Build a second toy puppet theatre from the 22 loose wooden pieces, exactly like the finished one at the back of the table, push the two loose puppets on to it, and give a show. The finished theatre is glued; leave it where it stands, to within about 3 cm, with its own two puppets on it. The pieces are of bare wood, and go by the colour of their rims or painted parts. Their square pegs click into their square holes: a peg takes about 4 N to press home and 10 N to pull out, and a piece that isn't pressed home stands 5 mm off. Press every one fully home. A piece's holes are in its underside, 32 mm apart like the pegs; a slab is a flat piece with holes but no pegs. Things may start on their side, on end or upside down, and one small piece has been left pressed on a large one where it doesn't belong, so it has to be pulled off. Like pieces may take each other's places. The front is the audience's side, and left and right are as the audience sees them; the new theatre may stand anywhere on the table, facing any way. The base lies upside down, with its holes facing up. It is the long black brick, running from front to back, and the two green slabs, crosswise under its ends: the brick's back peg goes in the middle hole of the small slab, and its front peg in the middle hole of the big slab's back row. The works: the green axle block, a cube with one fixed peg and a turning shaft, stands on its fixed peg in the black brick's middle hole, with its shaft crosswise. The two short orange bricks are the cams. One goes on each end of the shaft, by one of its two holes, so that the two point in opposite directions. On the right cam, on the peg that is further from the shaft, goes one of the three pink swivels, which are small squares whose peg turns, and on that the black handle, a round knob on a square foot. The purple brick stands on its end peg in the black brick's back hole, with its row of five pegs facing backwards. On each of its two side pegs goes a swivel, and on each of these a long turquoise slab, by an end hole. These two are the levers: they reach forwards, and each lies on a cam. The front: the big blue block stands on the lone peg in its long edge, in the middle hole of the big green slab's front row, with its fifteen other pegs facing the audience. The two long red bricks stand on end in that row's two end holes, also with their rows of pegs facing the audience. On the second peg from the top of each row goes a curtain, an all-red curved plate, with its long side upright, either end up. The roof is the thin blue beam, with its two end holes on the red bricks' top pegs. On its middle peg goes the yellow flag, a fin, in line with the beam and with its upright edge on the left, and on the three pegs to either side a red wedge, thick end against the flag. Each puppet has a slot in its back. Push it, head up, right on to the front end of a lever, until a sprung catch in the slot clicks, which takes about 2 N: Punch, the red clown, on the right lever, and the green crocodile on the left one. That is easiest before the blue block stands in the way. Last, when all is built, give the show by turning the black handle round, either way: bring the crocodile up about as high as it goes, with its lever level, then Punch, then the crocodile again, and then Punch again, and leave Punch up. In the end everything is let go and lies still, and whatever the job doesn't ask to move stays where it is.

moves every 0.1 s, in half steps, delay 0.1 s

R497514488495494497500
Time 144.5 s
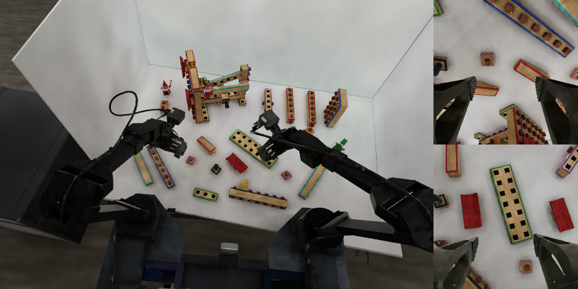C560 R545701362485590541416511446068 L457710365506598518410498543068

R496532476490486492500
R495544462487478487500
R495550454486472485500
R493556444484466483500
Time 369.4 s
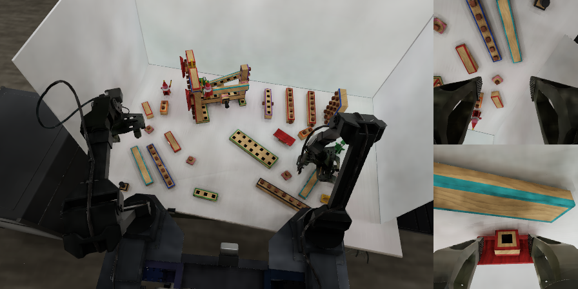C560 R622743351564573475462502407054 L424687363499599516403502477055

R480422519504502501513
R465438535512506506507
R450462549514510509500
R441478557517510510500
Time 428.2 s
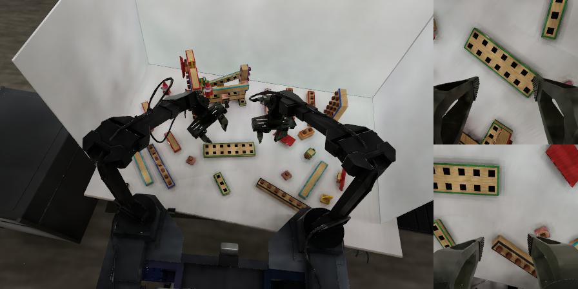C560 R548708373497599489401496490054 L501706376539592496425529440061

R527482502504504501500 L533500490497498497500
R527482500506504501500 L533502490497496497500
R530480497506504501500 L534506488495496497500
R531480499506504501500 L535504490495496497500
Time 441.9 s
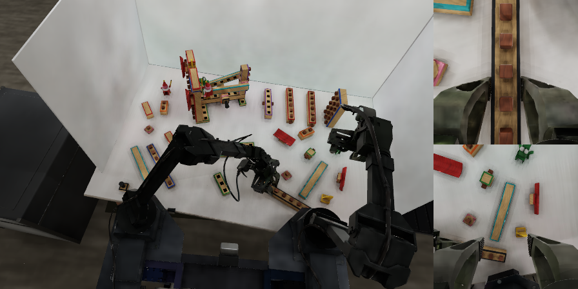C560 R600686346507598516407500537054 L555744336542586472446498416031

L501492498
L501494496
L501494496
L501492498
L501492498
L501494498
L501492498
L501494498
L501496498
L501494498
L502492500
L503494495
L503492497
L501494498
L503492497
L501494496
L501494498
L501494498
L503492497
L501492498
L501494498
L501492498
L502492500
L503482497
L504470499500500498490
L506458501
L506460501
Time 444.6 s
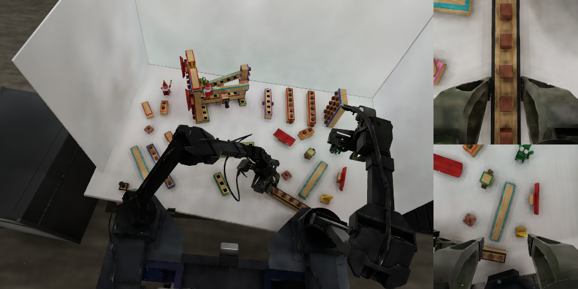C560 R600686346507598516407500537054 L555744336541587471446497416031

L509452502
L505448505
L507452504
L501454512499496494490
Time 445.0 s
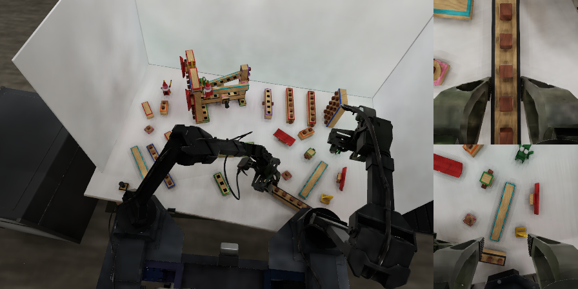C560 R600686346507598516407500537054 L555740336540587471445497416031

L495456515497494495490
L496456519499494496490
L489460521495492497490
L487458522493492496490
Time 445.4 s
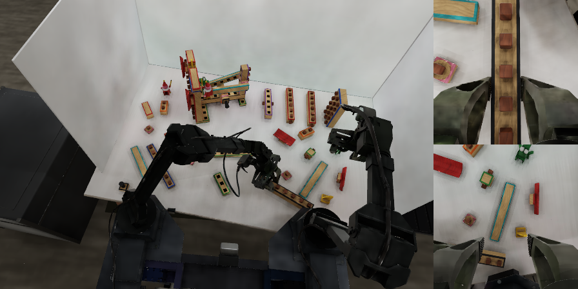C560 R600686346507598516407500537054 L555736337542586470446497416031

L491464516495492495490
L490462519494492493490
L489460521494492493490
L485458524492492494490
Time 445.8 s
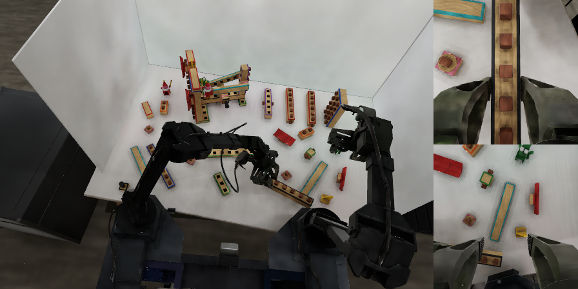C560 R600686346507598516407500537054 L553732339544584469450494414031

L484456526492490492490
L484458526494490491490
L485456524494490491490
L485456522494490491490
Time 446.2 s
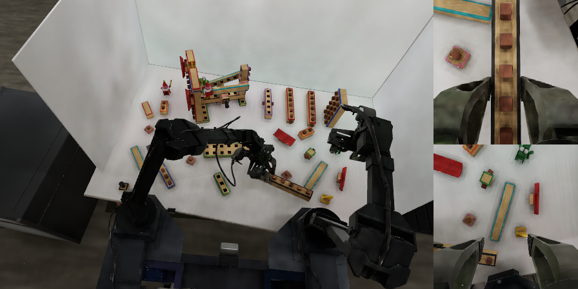C560 R600686346507598516407500537054 L551728343548581467453492412031

L483456524492490492490
L483456524492490492490
L486462520494490491490
L484462520494492491490
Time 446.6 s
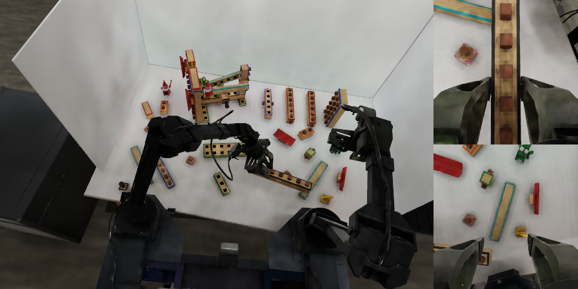C560 R600686346507598516407500537054 L549724346553578466457490410031

L484462518494492491490
L484458520493490489490
L482458521493490489490
L485456522493490489490
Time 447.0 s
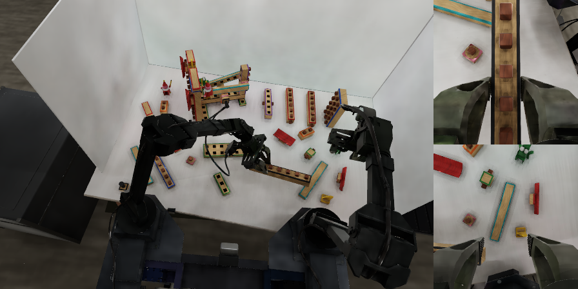C560 R600686346507598516407500537054 L547720349558574466461488409031

L483458523493490489490
L484460520493490489490
L486466518496492493490
R496504499499500502500 L485464516496492491490
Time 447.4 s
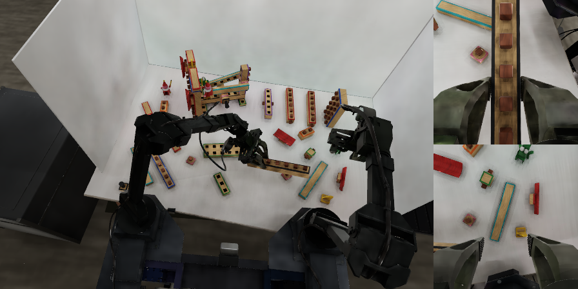C560 R600686346507598516407500537054 L545715353563570466465487407031

R490504500497500505500 L483462516496492491490
R488506501497502507500 L482458521495492489490
R484506502498502509500 L482458521495490489490
R484504504497502507500 L482458519495490489490
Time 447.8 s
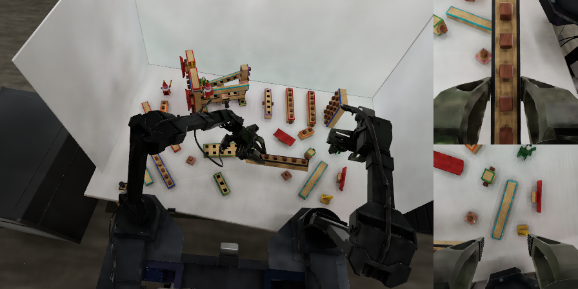C560 R599686346504599515407498538054 L543711355567567467468486406031

R484504504497502507500 L482458519495490489490
R482504504497500507500 L484460520495492489490
R484502504499500506500 L485464516496492491490
R482502504500500508500 L485466514498492490490
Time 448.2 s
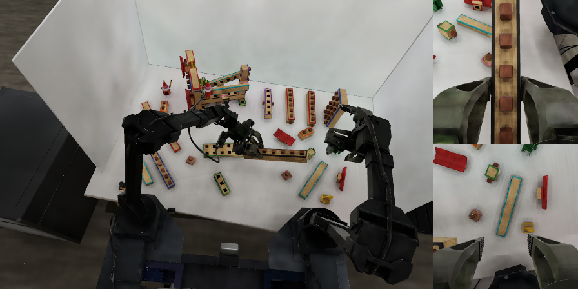C560 R597688346501599513408496539054 L541706358572562468471485405031

R481502505500502508500 L483462516497492488490
R476502504498502511500 L483458516497492486490
R474504502496500511500 L481460515495492487490
R474502502496500511500 L479460517497490488490
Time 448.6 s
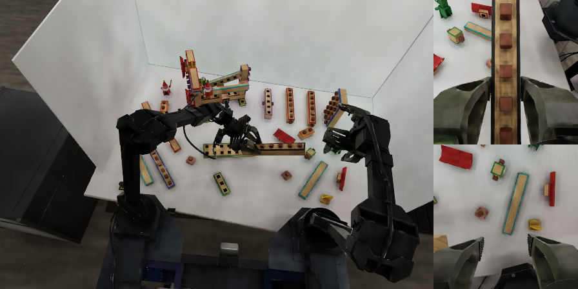C560 R595688347496599512409491540054 L539702361576558470474485405031

R474504502496502511500 L481458517497490488490
R475502506498502511500 L481460517495490489490
R479500505498500509500 L485466514497494488490
R478500503498500509500 L481466515497492488490
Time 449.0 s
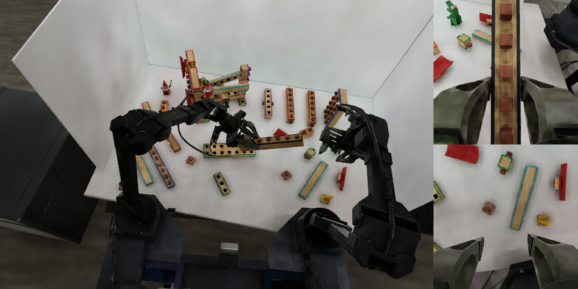C560 R591689347490599510410487542054 L536698364580553473477485404031

R476498502496502511500 L481464517497492488490
R472500502497502513500 L479460517499490488490
R472498504497502513500 L479458517499490488490
R472498504498502511500 L479460515499492488490
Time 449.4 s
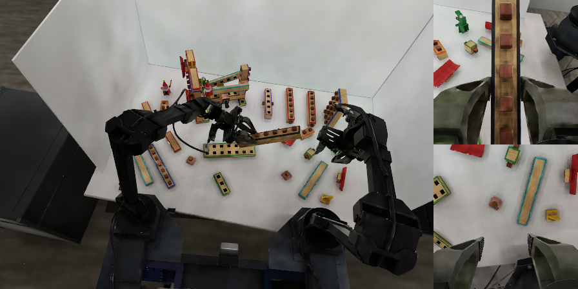C560 R588690347484598507412482544054 L534694366584548476480485403031

R472498504498500511500 L481460515497492486490
R472496504498500511500 L479460515497490486490
R479496505498502509500 L482466512499492488490
R476498504498500511500 L483464514499492488490
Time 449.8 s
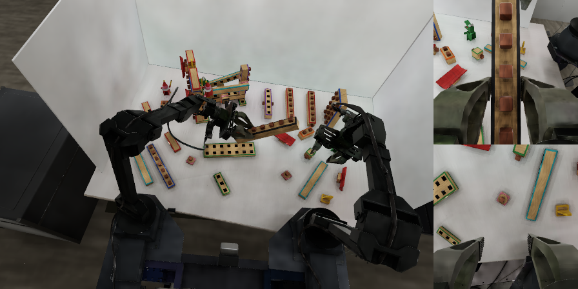C560 R584690347478597506414478545054 L531689369588543479484486402031

R476498504496500511500 L480464513501492487490
R474494504496502511500 L478462513501492487490
R474496502496502511500 L476460514499492488490
R472494504497500513500 L476460514499492488490
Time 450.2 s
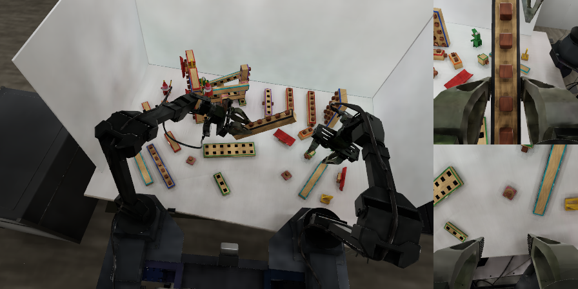C560 R581690347472596503416474547054 L529685372591538482486487402031

R472494504497500513500 L476460514501492485490
R472494504496502511500 L479462515501490485490
R479494505500502508500 L482468510499492488490
R479492505500500508500 L481468508502492489490
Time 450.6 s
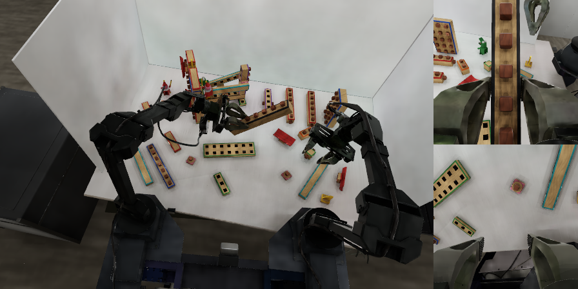C560 R577690347466594501419470550054 L526681374593533486490488401031

R474492504498500511500 L479466509501492487490
R472492504497500513500 L476462514501492485490
R472492504495502514500 L475462514501492485490
R472492504497502513500 L476462512501492487490
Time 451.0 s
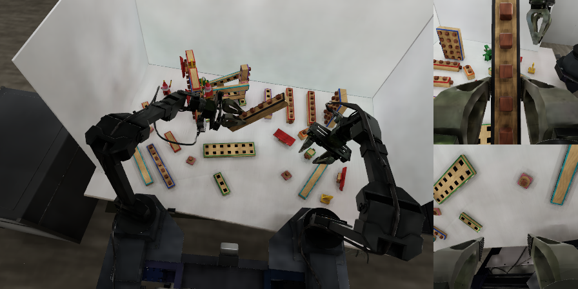C560 R574690347460592499421466551054 L523677376596528490493489401031

R472492504496500511500 L475462514503490487490
R472490502496500511500 L474462512503490487490
R480494503498500509500 L481472508500492490490
R480490503498502511500 L481472506499494488490
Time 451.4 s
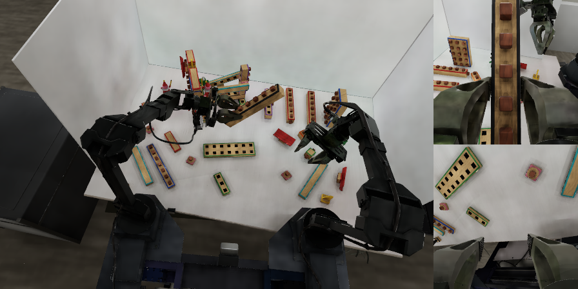C560 R570690347454589497424463554054 L520672378597522495497491400031

R476490504496502511500 L479468507503494485490
R472490502495502514500 L474464510505492485490
R470488503495500514500 L472462511505492485490
R468486503495500514500 L472462511502492483490
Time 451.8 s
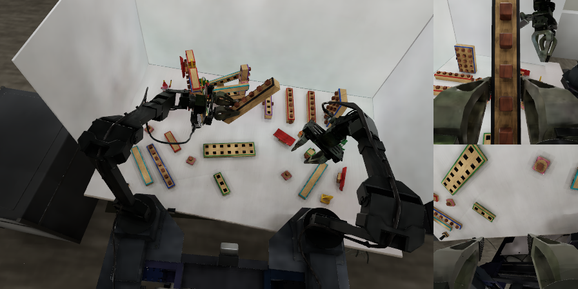C560 R567689348449586496428460556054 L517668380599516498499493400031

R468488503495502514500 L473464508502492483490
R476488504498500511500 L481472505501494487490
R476488504497500513500 L479470505503494487490
R469486501493502516500 L476466504506492482490
